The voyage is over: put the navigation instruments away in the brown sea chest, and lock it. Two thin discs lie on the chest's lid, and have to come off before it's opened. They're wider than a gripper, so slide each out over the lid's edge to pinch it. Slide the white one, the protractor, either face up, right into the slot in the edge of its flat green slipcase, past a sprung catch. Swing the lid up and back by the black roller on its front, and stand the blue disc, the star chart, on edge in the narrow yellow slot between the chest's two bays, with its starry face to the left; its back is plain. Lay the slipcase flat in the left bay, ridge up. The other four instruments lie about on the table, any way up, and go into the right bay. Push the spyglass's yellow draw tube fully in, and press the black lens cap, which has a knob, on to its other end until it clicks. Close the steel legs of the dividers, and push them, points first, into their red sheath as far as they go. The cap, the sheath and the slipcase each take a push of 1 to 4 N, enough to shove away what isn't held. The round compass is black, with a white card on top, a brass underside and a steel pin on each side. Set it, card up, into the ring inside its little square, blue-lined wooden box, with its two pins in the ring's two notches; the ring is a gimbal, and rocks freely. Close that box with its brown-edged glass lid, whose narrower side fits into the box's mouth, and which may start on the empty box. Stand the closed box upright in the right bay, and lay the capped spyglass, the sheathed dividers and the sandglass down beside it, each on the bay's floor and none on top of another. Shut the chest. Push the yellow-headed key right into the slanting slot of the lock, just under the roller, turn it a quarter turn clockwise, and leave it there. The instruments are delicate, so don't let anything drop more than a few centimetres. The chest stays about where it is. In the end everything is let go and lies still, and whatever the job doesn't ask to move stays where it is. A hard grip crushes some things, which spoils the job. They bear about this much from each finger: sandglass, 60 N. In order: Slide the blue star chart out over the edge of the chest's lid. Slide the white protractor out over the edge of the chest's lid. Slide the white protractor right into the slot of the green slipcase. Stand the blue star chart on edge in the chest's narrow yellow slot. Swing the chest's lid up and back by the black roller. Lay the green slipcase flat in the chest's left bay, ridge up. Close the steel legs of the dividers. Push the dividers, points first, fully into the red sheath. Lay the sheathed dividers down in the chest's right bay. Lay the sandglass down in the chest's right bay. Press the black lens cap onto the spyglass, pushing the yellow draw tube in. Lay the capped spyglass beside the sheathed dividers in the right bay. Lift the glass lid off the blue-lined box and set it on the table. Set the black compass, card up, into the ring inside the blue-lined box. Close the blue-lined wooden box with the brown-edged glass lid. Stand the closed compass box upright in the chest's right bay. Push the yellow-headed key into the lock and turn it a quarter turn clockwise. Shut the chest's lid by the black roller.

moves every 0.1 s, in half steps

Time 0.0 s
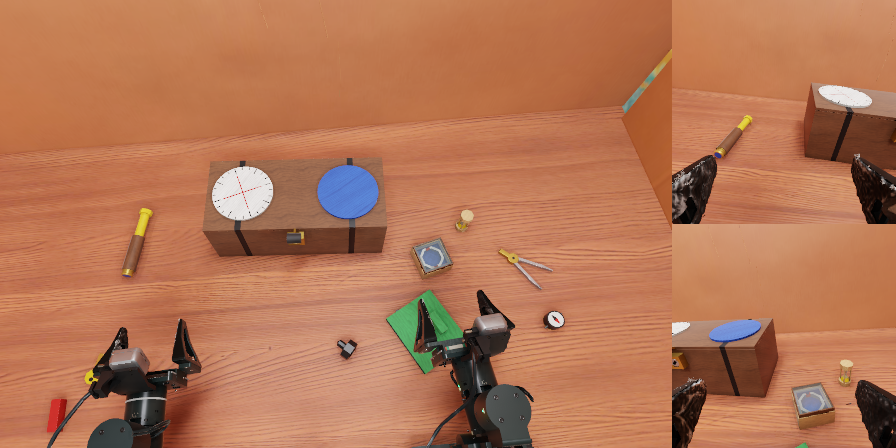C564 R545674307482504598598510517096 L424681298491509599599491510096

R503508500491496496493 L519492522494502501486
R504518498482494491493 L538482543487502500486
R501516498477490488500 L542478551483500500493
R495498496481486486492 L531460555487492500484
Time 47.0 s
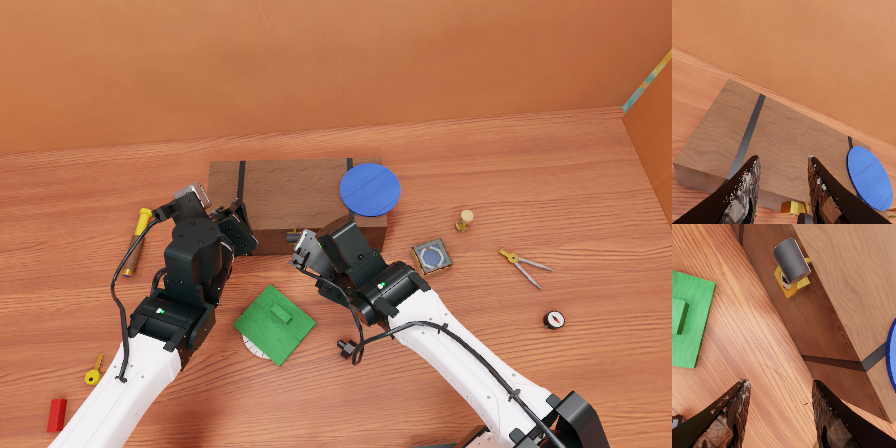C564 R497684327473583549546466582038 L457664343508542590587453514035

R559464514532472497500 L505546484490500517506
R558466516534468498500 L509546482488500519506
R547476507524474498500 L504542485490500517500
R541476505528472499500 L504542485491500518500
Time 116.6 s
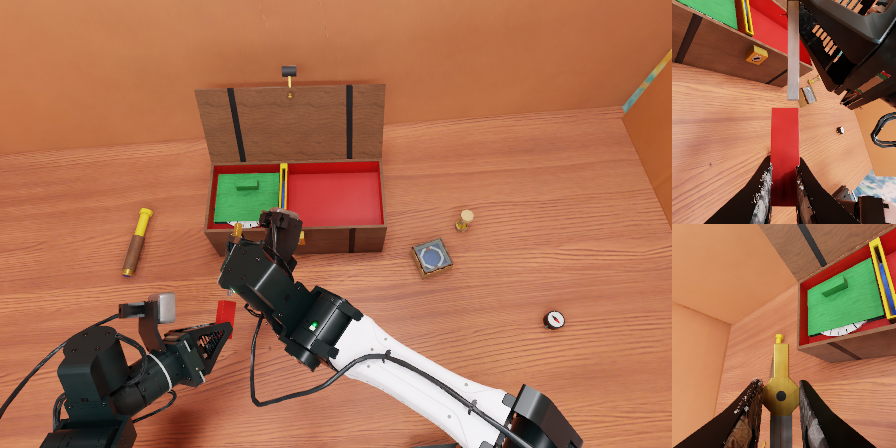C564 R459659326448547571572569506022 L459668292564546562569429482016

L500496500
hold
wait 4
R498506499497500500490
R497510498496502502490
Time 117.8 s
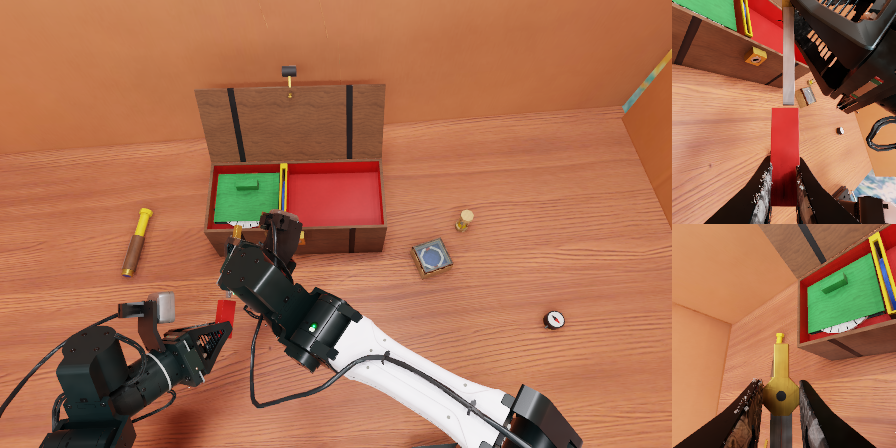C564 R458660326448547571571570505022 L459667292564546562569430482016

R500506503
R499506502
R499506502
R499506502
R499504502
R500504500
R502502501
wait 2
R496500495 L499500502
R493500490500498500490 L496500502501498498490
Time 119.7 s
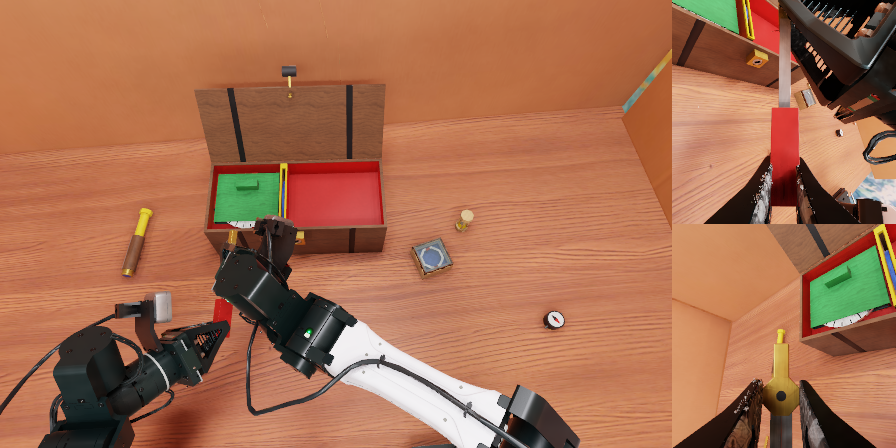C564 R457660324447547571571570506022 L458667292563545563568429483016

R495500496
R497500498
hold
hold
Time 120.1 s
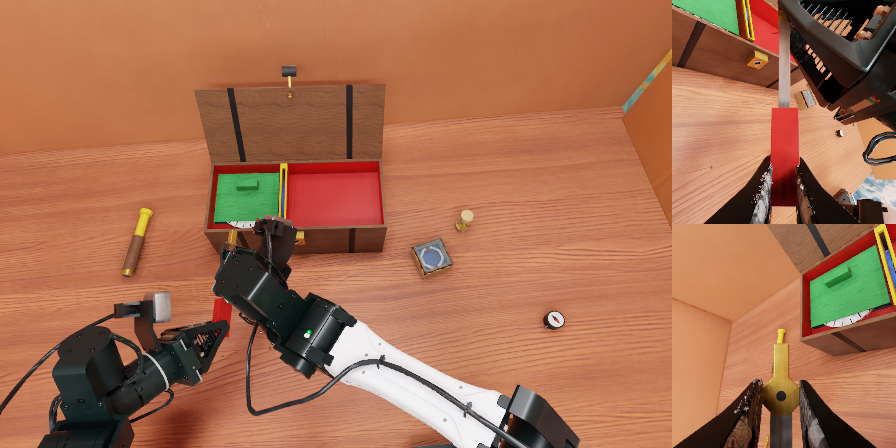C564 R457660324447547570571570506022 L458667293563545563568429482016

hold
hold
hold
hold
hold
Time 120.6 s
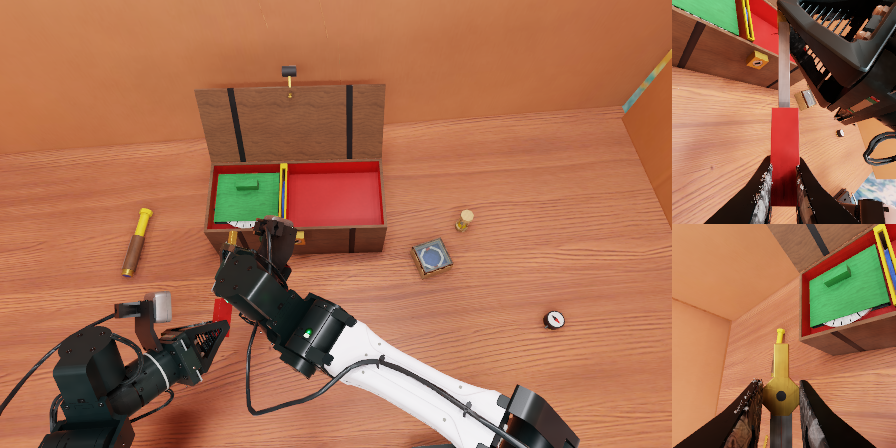C564 R457661324447548570571570506022 L458667293563545563568429482016

hold
R497498498
R498496499
R498496499
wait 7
R498500489
R499502477
R499504467
R503508462 L499496502
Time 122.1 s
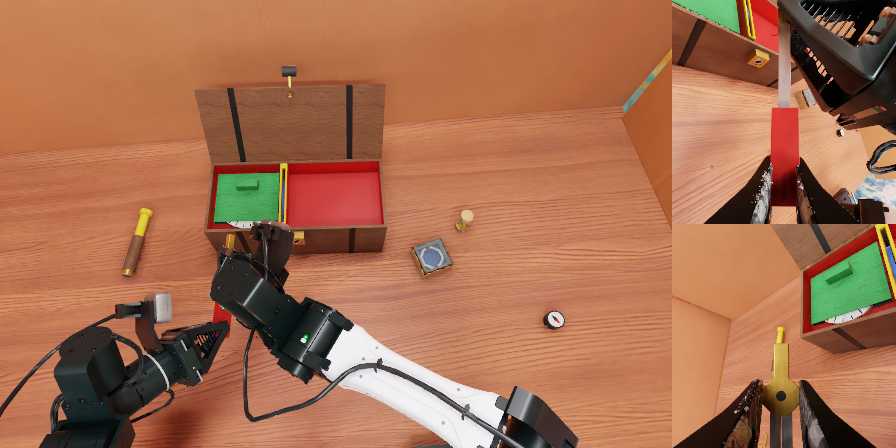C564 R456661322448548571572569506022 L457668292563545563568429482016

R506510455497502500490
R506510452 L500496500
R505508454 L502494501
R503508452 L502494501
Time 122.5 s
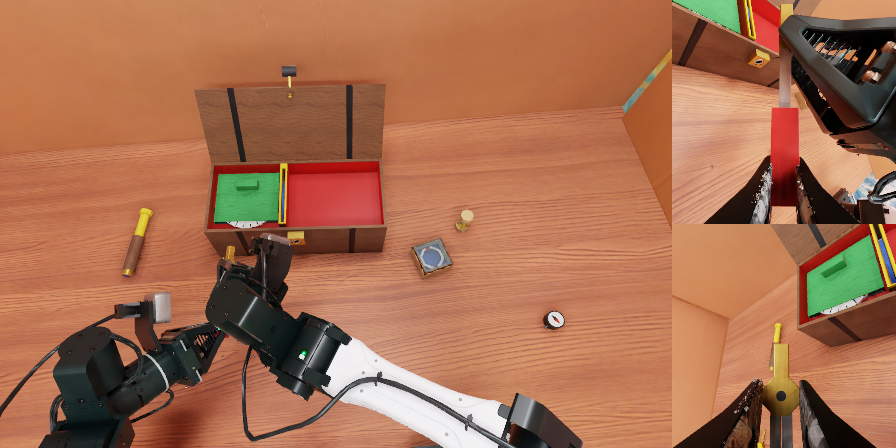C564 R456662317449548571572569505022 L457668292563545563568429483016

R502508457 L500496500
R505504469 L502494501
R506504472 L502496501
R506504472498502503490 L502496501
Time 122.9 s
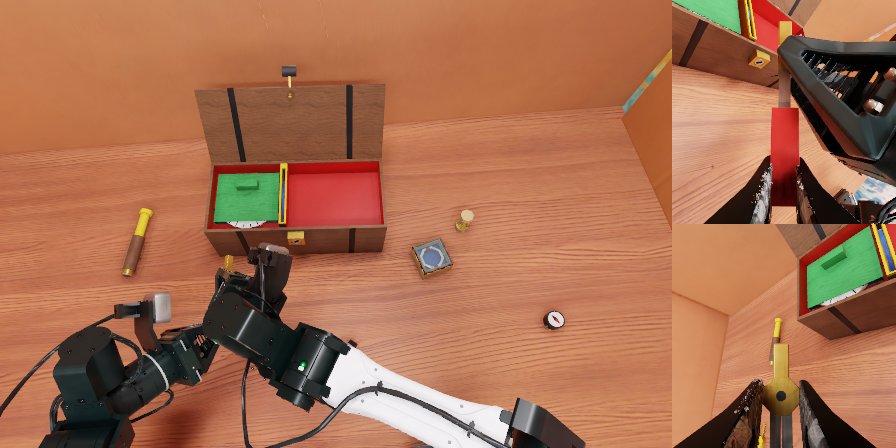C564 R456663314449548571572569505022 L457668293563545563568429483016

R507504468 L500494500
R507506468 L500494500
R504506471 L502494501
R500506473496496502490 L499496502
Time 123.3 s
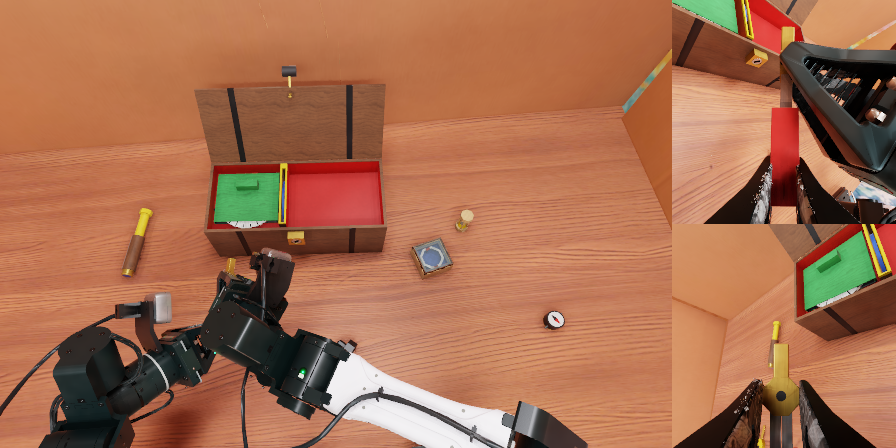C564 R457662313452547574573569503021 L458668292564545562568429482016

R499508474496494502490 L499496502
R497508473496494502490 L499496502
R497508473496494502490 L498496503
R497508473496494502490 L498498503
R497508473495494504490 L498496503
R497508473495494504490 L499496502
R497508470495494504490 L499496502
R498508466495494504490 L498496503
R498508466495494504490 L498498503
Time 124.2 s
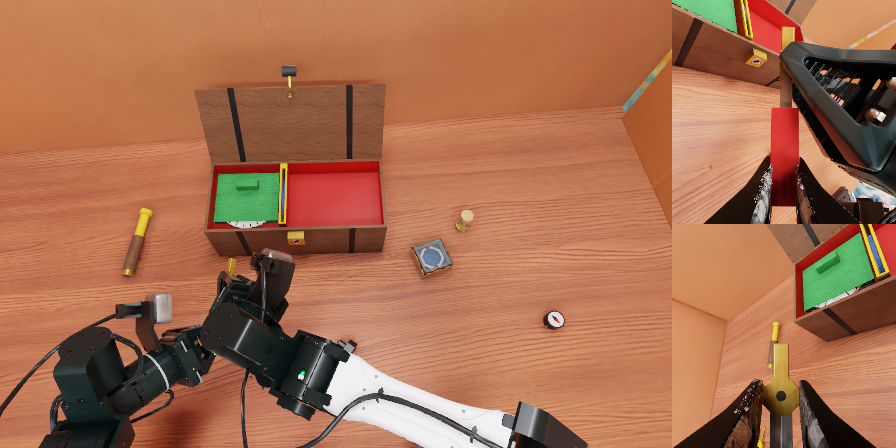C564 R457662312452547574573569503021 L458667292564545562568429481016

R495508466495492504490 L498498503
R495508466495492504490 L496498502
R495510466495492504490 L496498502
R495510466495492504490 L496498502
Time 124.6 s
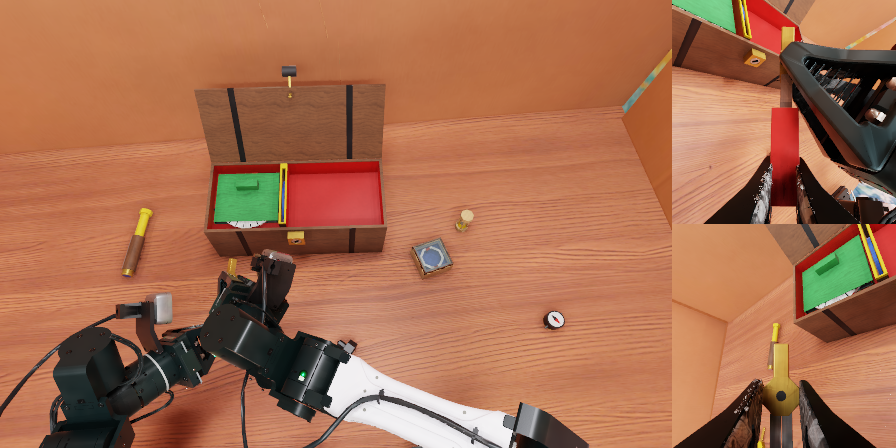C564 R457662312453547575573569503021 L458667292564545562568429480016

R494510468493492502490 L495498504
R494512468493490502490 L495498504
R494510468493490502490 L495498504
R493512462493490502490 L495498504
R491512458493490502490 L495498504
R490510460495490504490 L494498505499494502490
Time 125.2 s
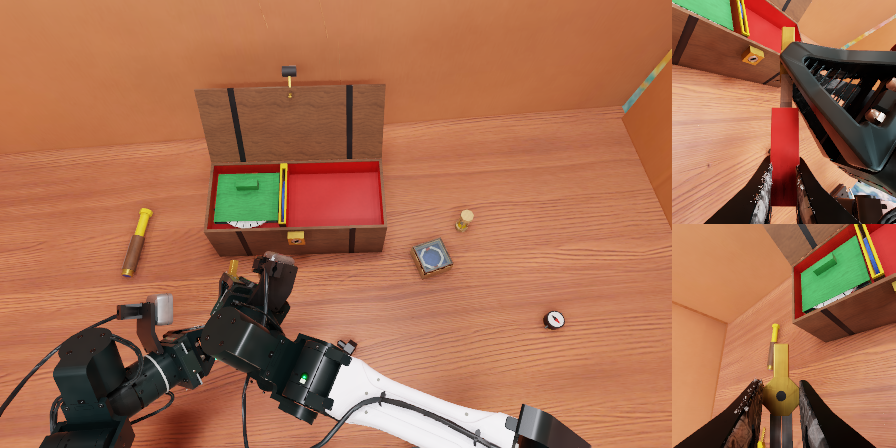C564 R458662312453547575572569502021 L458667291565544561567429480016

R489512462493488502490 L492498507500492503490
R487512463493488502490 L491498508500492503490
R485512464493486502490 L490498510499492502490
R483512465493486502490 L490500510499492502490
R483514465493486502490 L490500510499492502490
R483514465493486502490 L490500510499492502490
R483514465493486502490 L490500510499492502490
R493508482497494500490 L494500505500496500490
R502500501498500499490 L499500502500500500490
L499500502500498500518
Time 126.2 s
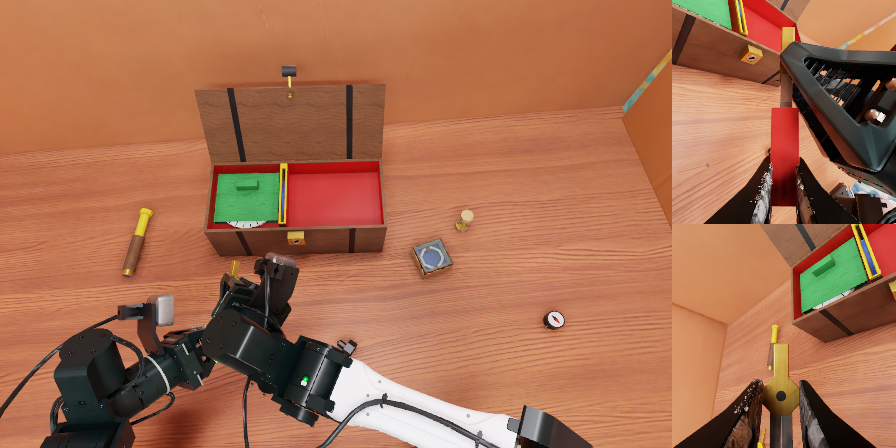C564 R458662311454546575572569502021 L459667291566544561567429479018

L499500502500498500518
L499500502500498500514
R507496510 L496504502
R508494513 L494506501
R508494513 L494504501
R506494509 L496506502
R504496508 L496506502
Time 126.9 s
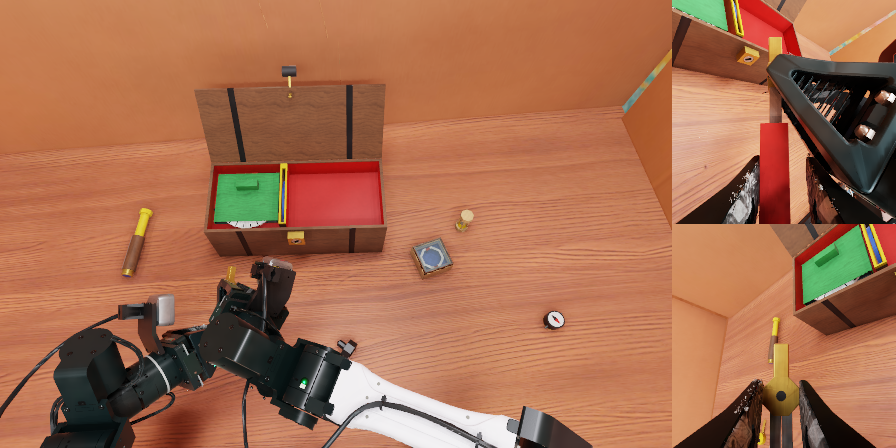C564 R457663309452548573572569502021 L459666291566543561567429478033

R508494513 L496506502
R508494516 L496506502
R518490543500502493490 L475494487
R524486565500500487490 L454482471499498504500
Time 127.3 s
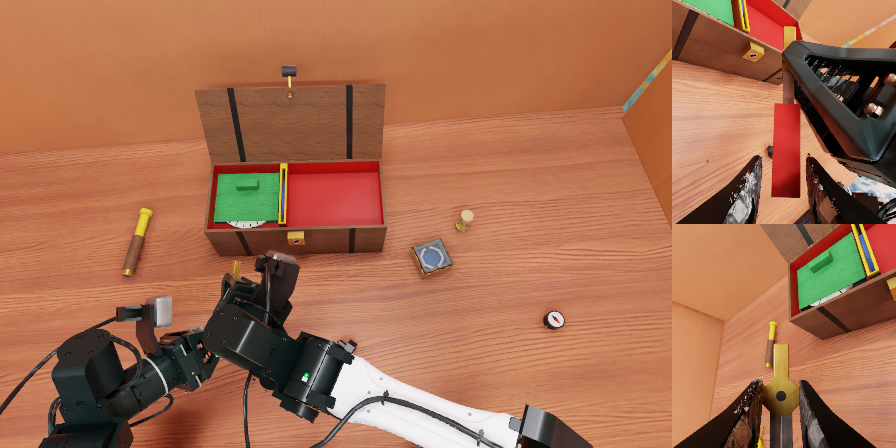C564 R459662313454549574573568500022 L457667290565546561567427484033

R526484579500496483490 L445466464504500505500
R528492580502494481490 L446474495512506514505
R524500578500490480490 L450488527517512520505
R521512576499488477490 L447508545512512524500
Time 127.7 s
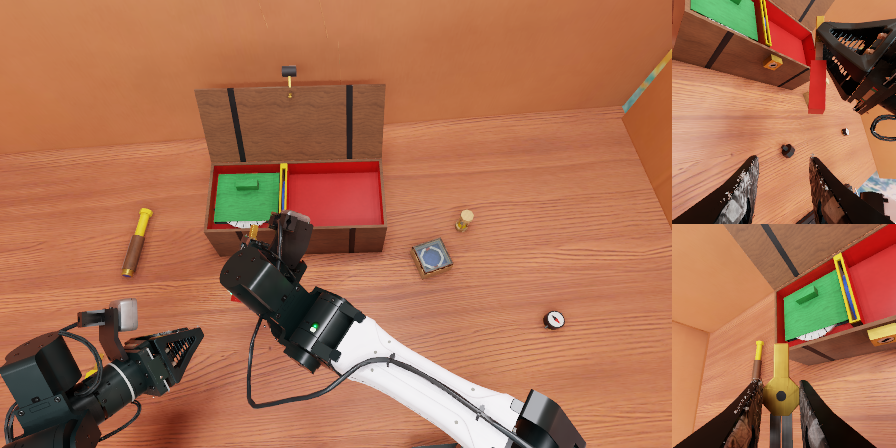C564 R465660326459553574578563498022 L448664289560549563571431486037

R511514556499488482490 L459514535508508519500
R512516554499486482490 L459516535509506522500
R513518560499486482490 L450522540508504523500
R520520574498488479490 L437528551505500526500
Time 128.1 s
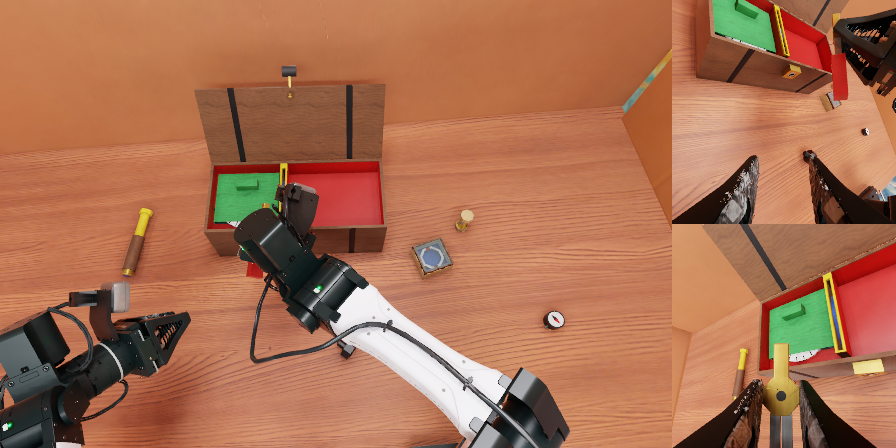C564 R469663339463558572584555499022 L440667297556554563578439482037

R515520556499490482490 L449528539503500522500
R514522555500488483490 L448532536503498522507
R514524558500488483490 L443528540505498524507
R521528573499490482490 L434538548502496524500
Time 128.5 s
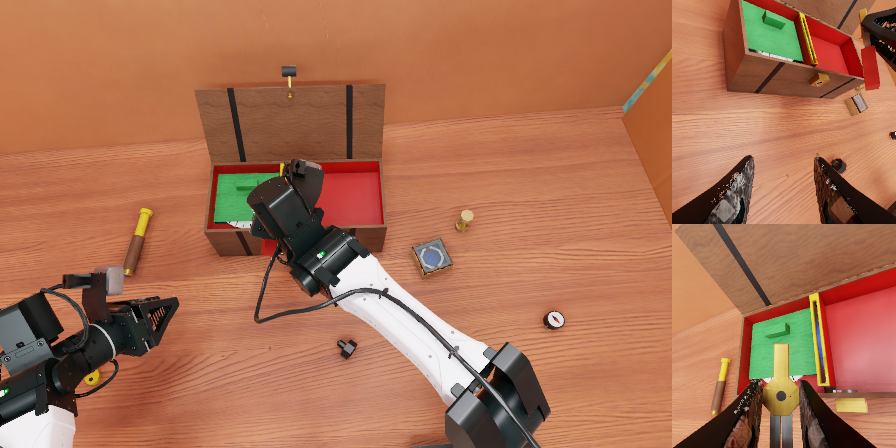C564 R473666349467562571588547500022 L431673304550558564584448482044

R520528557498492483490 L447534535500496520500
R517530555498490483490 L447534535499496522500
R514530558498488483490 L441536539501496523500
R519536572499490482490 L434544546501496526500
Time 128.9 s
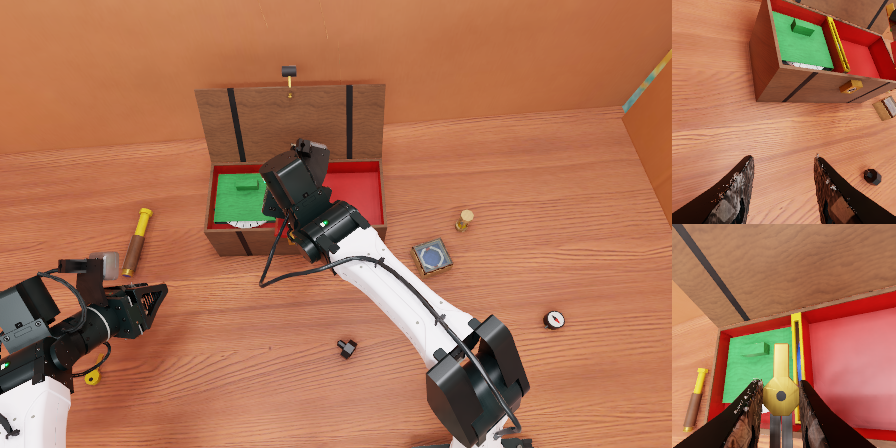C564 R476670358470566569591541500022 L425677310543562566588456483044

R518534556499492484490 L447540531498498519500
R516542552498490483490 L447540531498498519506
R515544554498490483490 L441540539501496523506
R518550566499490484490 L435548544499496524500
